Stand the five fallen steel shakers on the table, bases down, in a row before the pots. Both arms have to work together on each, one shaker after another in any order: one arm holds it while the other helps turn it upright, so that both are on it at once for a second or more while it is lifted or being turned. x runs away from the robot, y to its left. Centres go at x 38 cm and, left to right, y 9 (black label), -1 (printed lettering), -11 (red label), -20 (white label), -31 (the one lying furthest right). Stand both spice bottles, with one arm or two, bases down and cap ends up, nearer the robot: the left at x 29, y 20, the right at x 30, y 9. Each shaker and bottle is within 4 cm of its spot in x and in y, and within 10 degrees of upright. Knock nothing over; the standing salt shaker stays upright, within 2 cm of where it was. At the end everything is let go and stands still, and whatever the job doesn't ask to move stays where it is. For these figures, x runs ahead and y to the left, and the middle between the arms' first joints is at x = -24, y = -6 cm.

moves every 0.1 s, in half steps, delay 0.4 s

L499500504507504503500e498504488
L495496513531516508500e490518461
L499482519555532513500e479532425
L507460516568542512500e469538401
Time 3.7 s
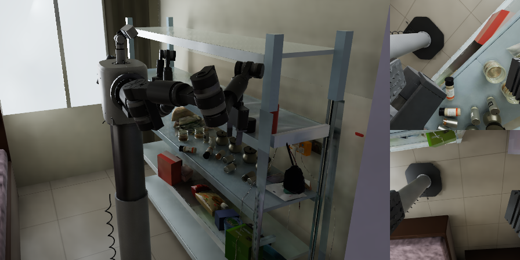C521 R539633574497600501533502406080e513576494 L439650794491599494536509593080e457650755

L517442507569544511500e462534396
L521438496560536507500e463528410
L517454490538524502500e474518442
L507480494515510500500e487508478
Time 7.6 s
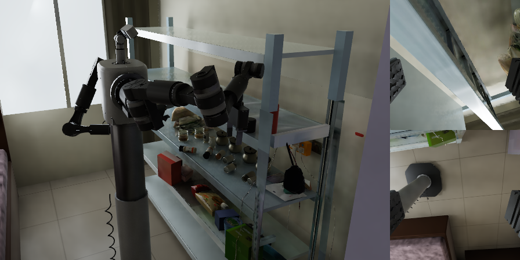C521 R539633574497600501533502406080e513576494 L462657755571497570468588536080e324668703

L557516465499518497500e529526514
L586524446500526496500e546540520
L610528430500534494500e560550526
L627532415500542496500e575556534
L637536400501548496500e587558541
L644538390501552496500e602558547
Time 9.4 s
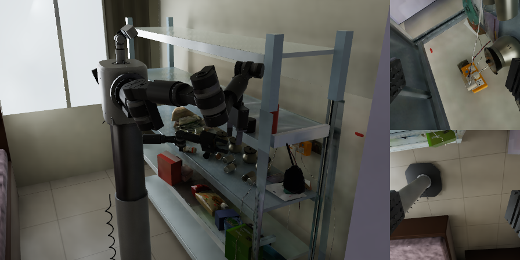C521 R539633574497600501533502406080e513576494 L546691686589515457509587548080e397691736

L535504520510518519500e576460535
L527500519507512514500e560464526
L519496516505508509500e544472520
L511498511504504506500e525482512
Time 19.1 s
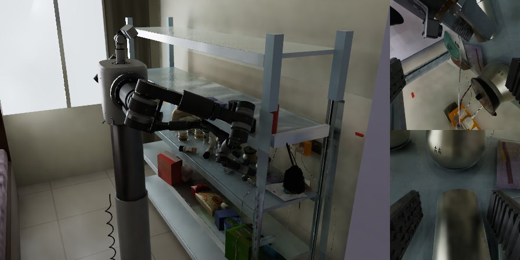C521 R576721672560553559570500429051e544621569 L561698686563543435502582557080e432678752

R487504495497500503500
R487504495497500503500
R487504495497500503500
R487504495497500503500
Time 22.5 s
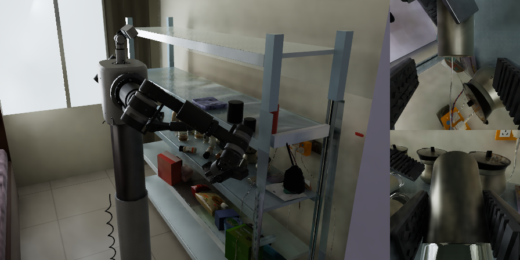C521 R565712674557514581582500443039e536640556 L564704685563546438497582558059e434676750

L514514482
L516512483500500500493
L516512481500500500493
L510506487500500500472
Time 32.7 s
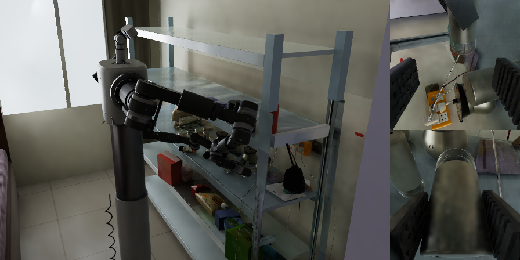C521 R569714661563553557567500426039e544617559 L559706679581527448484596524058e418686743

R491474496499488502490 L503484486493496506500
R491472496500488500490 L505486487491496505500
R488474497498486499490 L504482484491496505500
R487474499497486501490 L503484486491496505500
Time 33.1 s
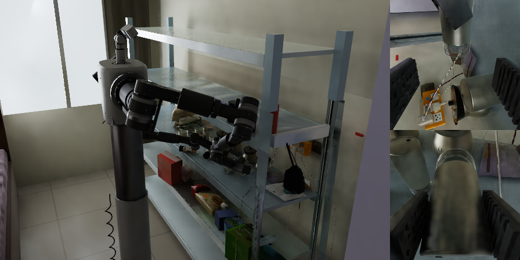C521 R567711660558554560572500431039e545613556 L559706677582528449479596519058e418686741

R496482500499492502490 L502488490495496502500e501498496
R503492499 L500496496
hold
hold
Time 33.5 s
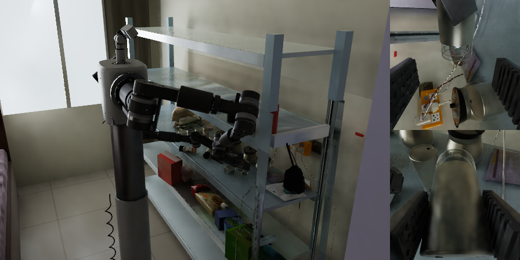C521 R564706660552555565579500438039e546606553 L560703674582529450475596514058e418685738

hold
hold
hold
L509504495
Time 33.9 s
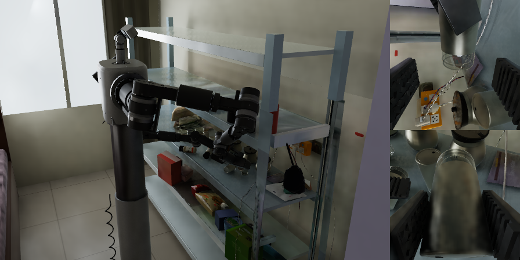C521 R564704660550556566580500440039e546603552 L560701672582528450473596511058e418685737

L515508489
L519508486
L519508484
L521508485e533484513
L521506485e535484516
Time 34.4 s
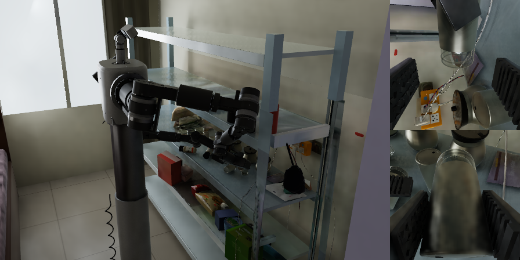C521 R564704660550556566580500440039e546603552 L561702673582528451473596511058e420684738

L522506487
L522506487
L521506485500500500493
L520506487500500500493
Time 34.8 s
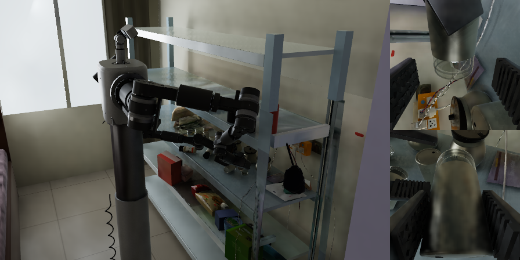C521 R564704660550556566580500440039e546603552 L565704670582528451473596511058e425682738

L513502490500502500473
L504498495500502500475e514492512
R500500500500500500509 L501500498501500498489e509496514
L500500500503500499489
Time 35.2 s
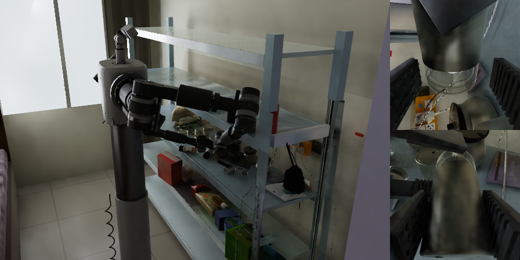C521 R564704660550556566580500440039e546603552 L569706668583528451473596511054e430678739

R500500504503498499500 L501506503489498511489
R501498507507496499500 L501508507475494520490
R501500507508494501500 L499512508472492521490
R502502505506494500500e497506490 L498510506470492520490
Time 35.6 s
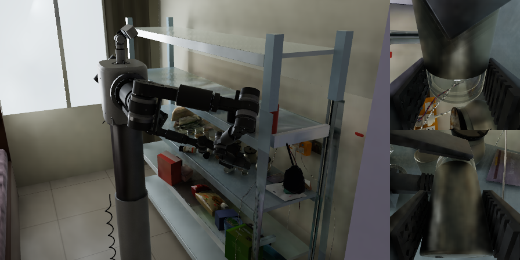C521 R564704659550556566580500440040e546603552 L570706666582528451474596511039e433677740

R503500503506496500500e497508490 L498510506470490520490e500500504
R500500506506494500500 L498512506470490520490e501500507
R502500505508496501500 L497510503473492519490
R502502505508496501500 L497510503470490520490
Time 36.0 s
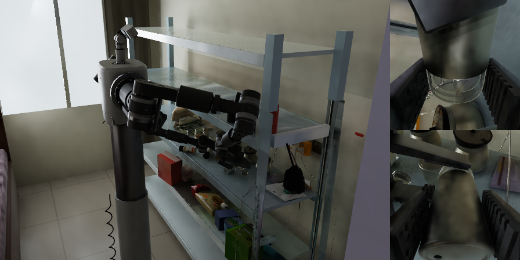C521 R564703661548552571582502443040e545605549 L570708668581530449462592494039e433677739

R502502505506494500500 L497508503470488520490
R502502505506494500500 L495508502470488520490
R502500505507496503500 L496508500471488519490
R501502503507496503500 L494508500471488519490
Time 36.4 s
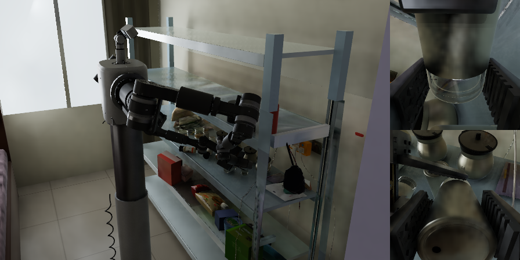C521 R565703663545548575584505447040e545608547 L569710669579531448449581471039e432677738

R500502504506494500500 L494508498469488518490
R500502504506494500500 L494508500469488518490e494504500
R502502505508496501500 L493506497471486519490e493504501
R502502505508496501500 L494506498474486517490
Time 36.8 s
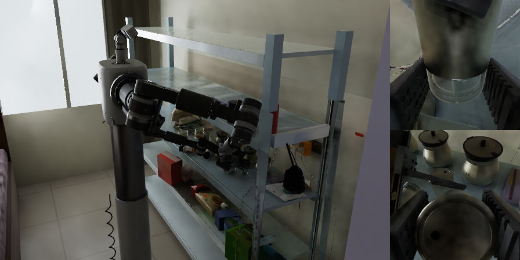C521 R566702665541544580587508451040e543612543 L568712669579531448442564450039e430678736

R500502504506496500500 L495504496470486516490
R500502504506494500500 L495504496470486516490
R500504504507494503500 L493504495469486518490
R501504503507496503500 L493502495470484516490
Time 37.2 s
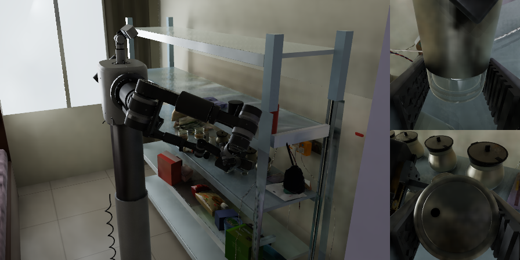C521 R566702666538539584589511455040e541617539 L567713669580530449441543432039e428679734

R500504500504498501490 L497502497484490509514e496504505
R499504497 L497502497497498503514e505502519
L490496504503502499506
L482494512
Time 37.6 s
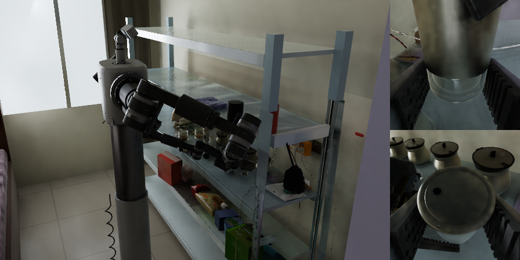C521 R567701668534535587590513460040e538623536 L567714669582528451445519419039e426679731

L477496514
L476496516
L476496516
L476496516e477516525
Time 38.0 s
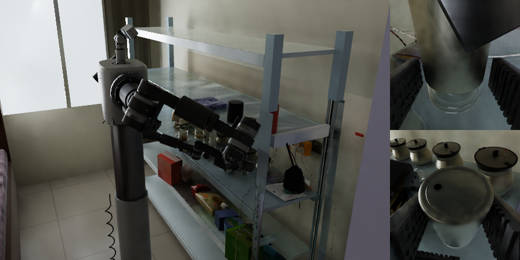C521 R566702668533534588591514460039e537625535 L565712668583527451447513416053e424681732

L475496514e479516526
L474496516
R508508497496506499490 L474496516
R516516493492512499490 L475496514
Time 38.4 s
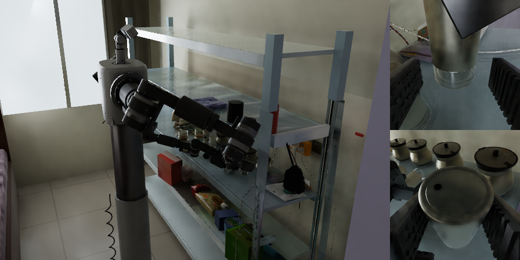C521 R566702668533534588591514460039e537625535 L560711671583527451447513416053e419684735

R518516492490512498490 L475496514
R515512500493510497490 L475496514
R514514497493510497490 L476496516511502494500e481512531
R514516497492512499490 L478496517522506487500e485512543
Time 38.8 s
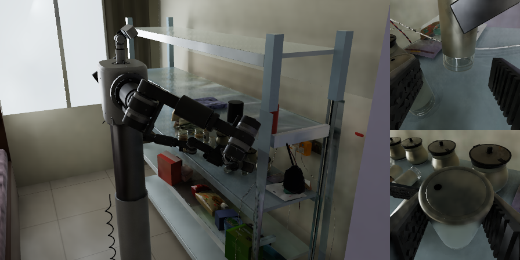C521 R568704666536536586589514456039e537624535 L555709674583527451447513416053e414687738

R514518497492512499490 L478498522526508483500
R512518498490512498490 L480498522526508483500
R512520498490514498490 L481502525526508484506
R511518500490514498490 L484500524526506484506
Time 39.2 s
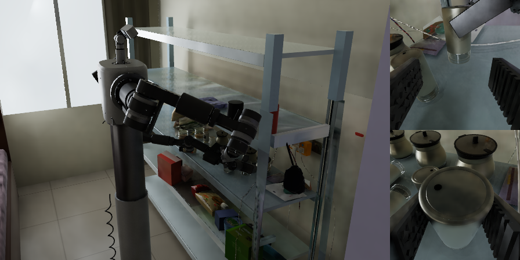C521 R571707665544541580585510448039e541620542 L551708677583527452446519418053e409689741

R507520499488516497490 L485500526526506484500
R506520500488518497490 L484500524524508484500
R500518504494510500506 L485502526526508484500
R495512507 L485502526526508484500
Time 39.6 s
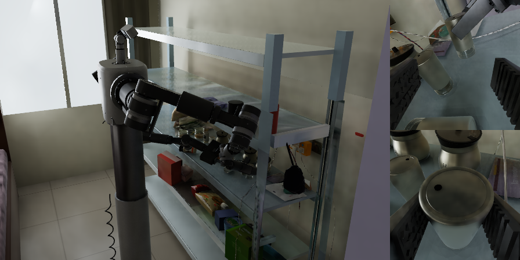C521 R574711663553546571579505439039e543619549 L547708682584526452446541426057e406691751

R499508502 L486500524526508484500
R500508500 L487502527526508484500
R500504500500500500519 L487500527526506483500
R498502499500500500519 L487502527526506483500e495494545
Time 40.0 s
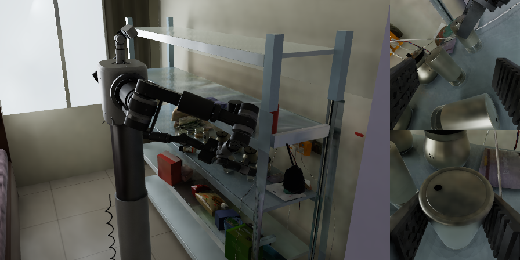C521 R575715663560550563572500431039e544619556 L544707687585525453448560439058e405691760

R492496493500500500508 L488502525524508484500
R486490486 L488502525526508484500
R483486483 L489500528526508484500e497490544
R486484481 L488500525523508486500
